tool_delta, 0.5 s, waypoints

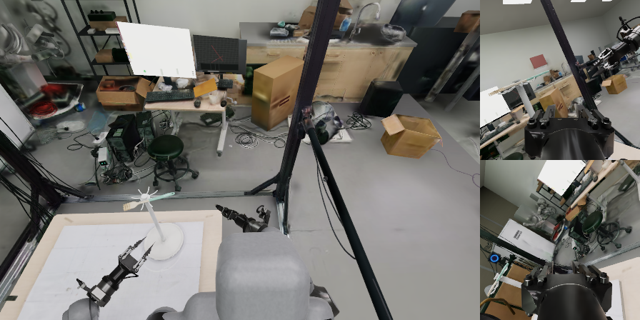R -76 910 568, -72 26 64, 52 81 26, 35. L -344 914 407, 52 0 85, 78 41 -48, 38. Camera 1249, 2 73 68, 100 -2 0

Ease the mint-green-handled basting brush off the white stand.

R453355587534485559499 L500500500500500500499
